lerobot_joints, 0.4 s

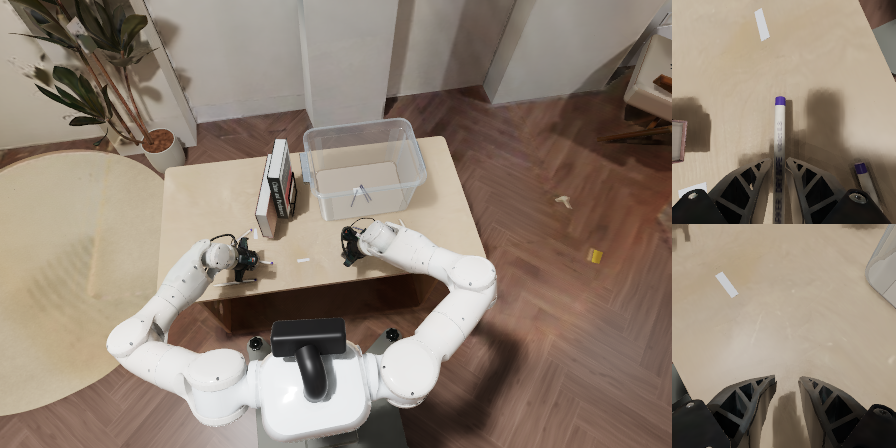R joints -7 -42 -22 -92 72 32 11, 471 -103 63, 26 42 -87, 84 -54 0, 24. L joints 44 -31 -25 -90 1 6 -51, 460 212 45, 26 -38 -89, -92 17 -34, 9. Camera -114 -45 1360, 47 -2 -88, -6 -100 0
{"right_j1.pos": -6.7, "right_j2.pos": -42.4, "right_j3.pos": -21.7, "right_j4.pos": -92.1, "right_j5.pos": 72.4, "right_j6.pos": 31.9, "right_j7.pos": 11.1, "right_grip.pos": 28, "left_j1.pos": 44.0, "left_j2.pos": -30.5, "left_j3.pos": -25.2, "left_j4.pos": -90.3, "left_j5.pos": 0.6, "left_j6.pos": 5.5, "left_j7.pos": -51.2, "left_grip.pos": 11}

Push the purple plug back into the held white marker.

{"right_j1.pos": -7.0, "right_j2.pos": -28.3, "right_j3.pos": -21.7, "right_j4.pos": -94.3, "right_j5.pos": 77.6, "right_j6.pos": 32.9, "right_j7.pos": 5.8, "right_grip.pos": 28, "left_j1.pos": 35.3, "left_j2.pos": -38.8, "left_j3.pos": -23.2, "left_j4.pos": -68.0, "left_j5.pos": -2.3, "left_j6.pos": 0.8, "left_j7.pos": -72.3, "left_grip.pos": 0}
